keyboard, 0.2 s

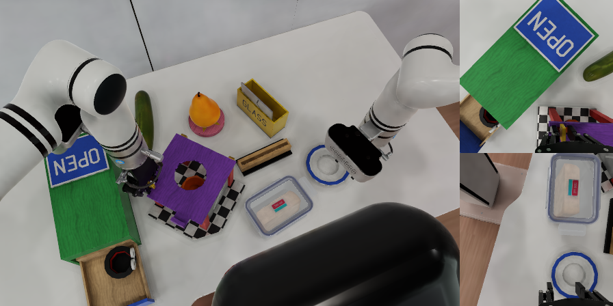R 249 686 284, 0 100 -1, -59 1 81, 43. L -154 634 226, 0 100 -1, 43 0 90, 21. Camera 767, 0 91 41, 100 0 0

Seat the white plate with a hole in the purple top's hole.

L> d1
